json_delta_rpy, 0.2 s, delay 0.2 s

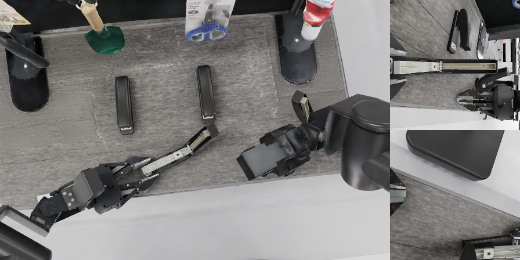R 380 -158 19, -13 39 -91, 95 33 0, 11. L 396 71 19, 30 -86 -42, -94 -33 0, 29. Camera 291 -15 942, 19 -2 -98, -13 -99 0

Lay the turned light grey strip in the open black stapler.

{"right": {"position": {"x": 4.8, "y": 25.7, "z": 8.1}, "rotation": {"roll": 0.5, "pitch": 0.0, "yaw": 0.1}, "grip": 0.00}, "left": {"grip": 0.00}}
